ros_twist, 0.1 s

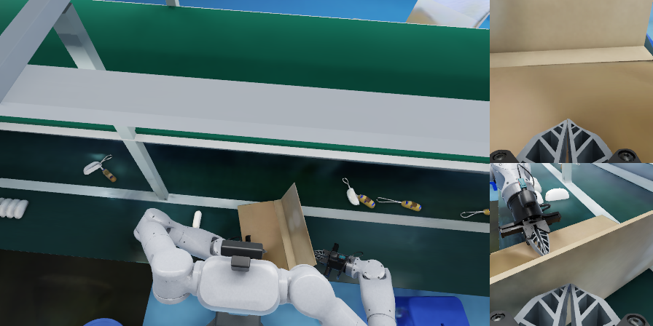R 182 -294 167, 34 83 -45, 92 -39 0, 0. L 201 -101 22, 16 -86 -49, -98 -17 -1, 0. Camera -104 -5 1395, 50 2 -87, 9 -100 2

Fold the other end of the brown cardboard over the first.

right_twist: {linear: {x: 0.002, y: 0.058, z: 0.016}, angular: {x: 0.01, y: 0.00, z: 0.06}}
right_gripper: {position: 0.000}
left_twist: {linear: {x: 0.000, y: 0.000, z: 0.000}, angular: {x: 0.00, y: 0.00, z: 0.00}}
left_gripper: {position: 0.000}
